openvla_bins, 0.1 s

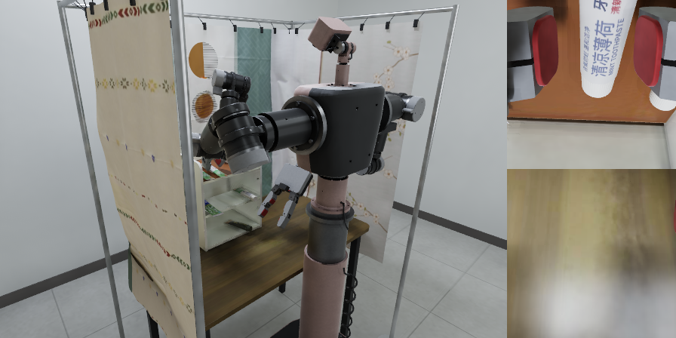R 74 222 1388, -50 85 -14, -65 -27 71, 106. L -177 -17 1372, -36 65 67, -75 23 -62, 49. Camera 805, 0 -94 -34

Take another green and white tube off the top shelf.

128 128 128 128 128 128 255 130 128 130 128 128 128 125
